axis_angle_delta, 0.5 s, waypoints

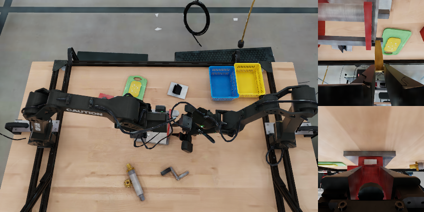R 39 -42 43, 9 81 -58, -99 11 0, 32. L 73 75 183, 58 -7 -81, 7 100 -4, 10. Camera -297 2 1028, 41 1 -91, 1 -100 -1

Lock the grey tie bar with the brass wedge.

right position: 0.0 0.0 0.0; gripper: 3.2
left position: 0.6 -0.7 0.3; rotation: 0.42 -0.83 -0.37 4.2; gripper: 0.0
